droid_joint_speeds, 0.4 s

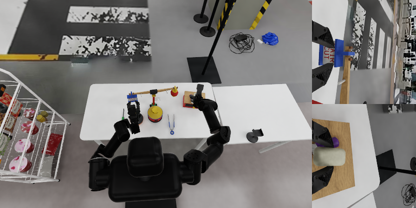R joints -45 -49 42 -70 -84 42 -33, 659 -446 148, 66 -19 -72, -28 -96 0, 38. L joints -14 19 -33 -130 55 46 75, 532 97 306, 94 12 -32, 12 -99 -2, 30. Camera -103 -36 1395, 49 -3 -87, -5 -100 1

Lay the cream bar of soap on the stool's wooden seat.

[-0.13, 0.12, 0.02, 0.43, 0.16, -0.09, 0.12, 1.00, 0.00, 0.00, 0.00, 0.00, 0.00, 0.00, 0.00, 0.63]
